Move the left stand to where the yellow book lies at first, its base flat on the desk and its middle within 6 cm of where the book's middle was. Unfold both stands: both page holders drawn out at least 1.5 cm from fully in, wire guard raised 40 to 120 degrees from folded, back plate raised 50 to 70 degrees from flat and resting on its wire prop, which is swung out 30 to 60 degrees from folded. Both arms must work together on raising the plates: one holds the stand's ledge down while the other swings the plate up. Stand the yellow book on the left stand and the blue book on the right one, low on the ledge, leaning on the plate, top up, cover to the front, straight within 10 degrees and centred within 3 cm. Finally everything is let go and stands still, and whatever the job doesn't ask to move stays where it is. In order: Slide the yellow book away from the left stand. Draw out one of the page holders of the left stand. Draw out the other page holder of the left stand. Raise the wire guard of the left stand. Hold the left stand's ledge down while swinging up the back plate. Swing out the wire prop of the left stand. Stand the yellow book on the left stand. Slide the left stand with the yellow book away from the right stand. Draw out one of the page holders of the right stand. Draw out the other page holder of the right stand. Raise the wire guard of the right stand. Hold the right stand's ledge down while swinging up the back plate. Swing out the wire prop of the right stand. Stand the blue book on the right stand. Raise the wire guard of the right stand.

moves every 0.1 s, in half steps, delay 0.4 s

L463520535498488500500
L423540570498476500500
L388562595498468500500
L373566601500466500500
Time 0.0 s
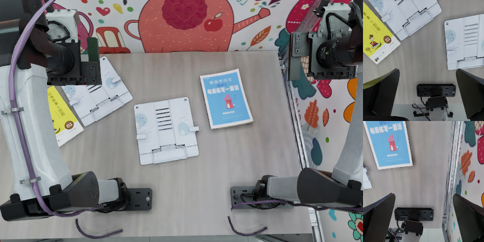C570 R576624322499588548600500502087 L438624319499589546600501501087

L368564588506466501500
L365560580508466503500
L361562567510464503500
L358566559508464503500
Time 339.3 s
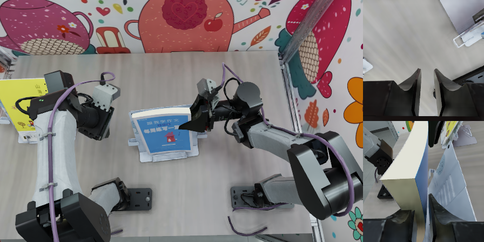C570 R496656301401500487487524596014 L440670300523594524587491452020

R498528500
R498530500
R496530499
R496526499
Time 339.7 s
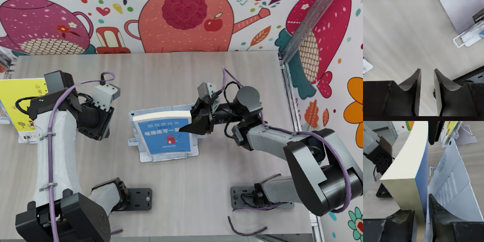C570 R496658300401500487487523596014 L440670300523594524587491452020

R498522502494500497490
R498516502
R500516502
R500516502494502497490
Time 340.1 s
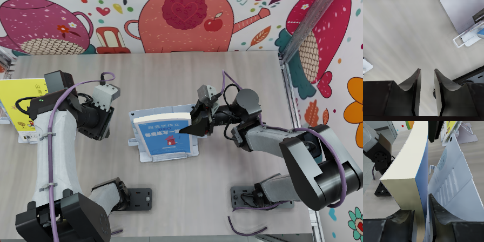C570 R496661299401500487487523596014 L440670300523594524587491452020

R500516502494502497490
R500516502
R498512502
R500510500
R500510500
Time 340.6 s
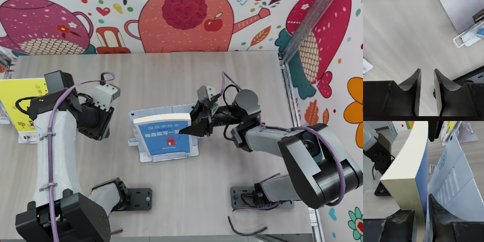C570 R496661299401500487487524596014 L440670300523594524587491452020

R500508500
R500508500
R500508500
R500508500
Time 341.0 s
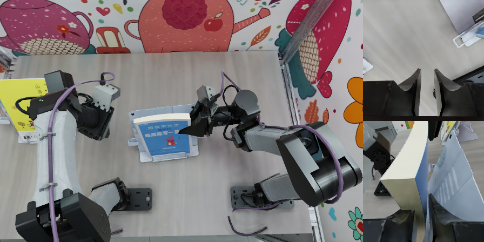C570 R496662300401500487488524596014 L440670300523594524587491452020

R500506500
R500506498
R500506498
R500506498
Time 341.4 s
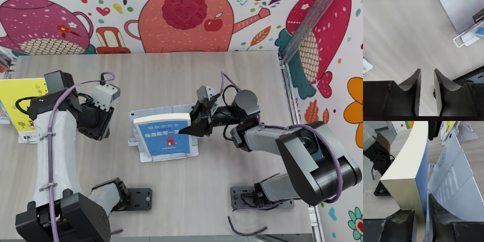C570 R496662300401500487488525596014 L440670300523594524587491452020

R500506498
R500504498
R500504498
R500504498
R500504498
R500504498
R500504498
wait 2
R501502494500498500531
R502500488500498500531
R502496486500498500525
R502484488
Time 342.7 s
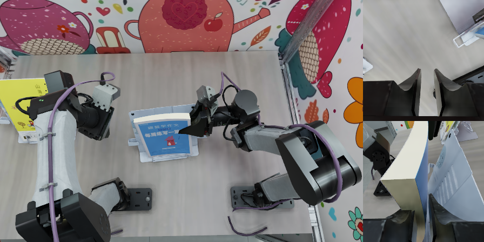C570 R496662300401500488488525596014 L440670300523594524587491452020

R502474486505498505500
R504472486507498505500
R503468490507496507500
R503470492507494507500
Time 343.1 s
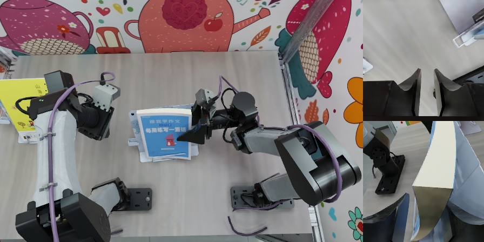C570 R496666298401503488489529595044 L440670300523594524587491452020

R501470494507494507500
R501470494507494507500
R503470494507494507500
R501470496507496507500
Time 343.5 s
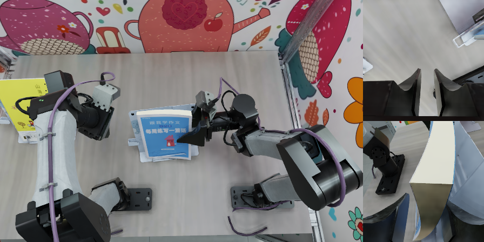C570 R496666297401503490491529595044 L440670300523594524587491452020

R501474496509496505500
R500478498507496505500
R500486498506496503500
R500494500
R500496502
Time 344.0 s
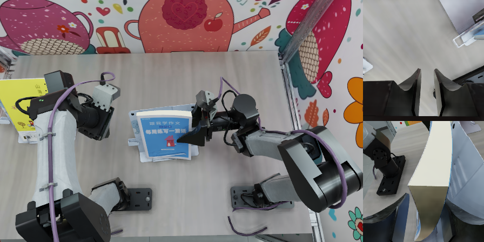C570 R496664297401502489490528595044 L440670300523594524587491452020

R499496504
R499496504
R499496504
R499498504
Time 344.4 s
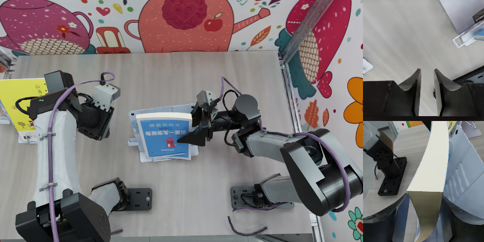C570 R496663296401501488489526596044 L440670300523594524587491452020

R499498504
hold
hold
hold
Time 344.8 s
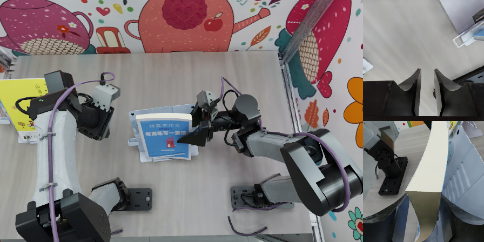C570 R496662296401501487488526596044 L440670300523594524587491452020

hold
R511498510496504499500
R522494519490508499500
R529490526486512498500
R530488529480512497500
R527488524476512499500
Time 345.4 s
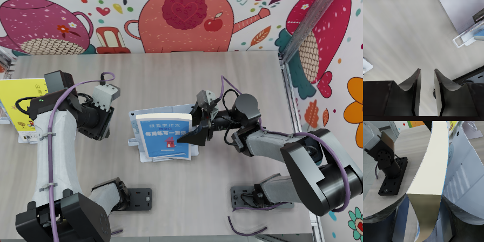C570 R496662296401501487488526596044 L440670300523594524587491452020

R527490524474512498500
R527490524474514498500
R529486524476514499500
R529482524480516499500
